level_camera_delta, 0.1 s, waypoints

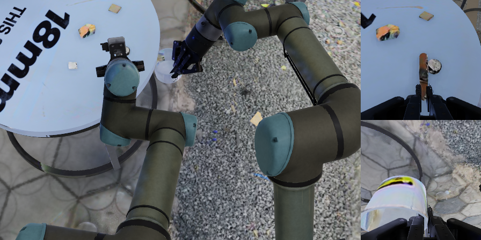R -17 1215 647, -53 76 -38, 54 -4 -84, 7. L -171 1122 621, -14 81 56, 98 4 18, 10. Camera 1655, 0 93 38, 100 0 0

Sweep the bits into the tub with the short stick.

R499499500500500500493 L525501500500500500490
